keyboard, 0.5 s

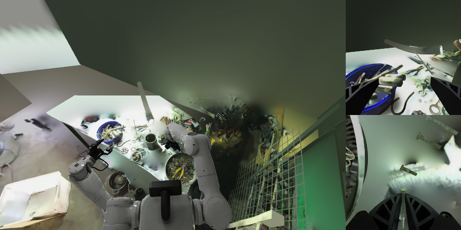R 11 1117 559, 7 99 -8, -62 11 78, 4. L -474 935 529, 30 27 91, 95 -1 -31, 90. Camera 1147, -1 77 64, 100 1 0

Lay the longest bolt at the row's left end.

R> r4 q4 x4
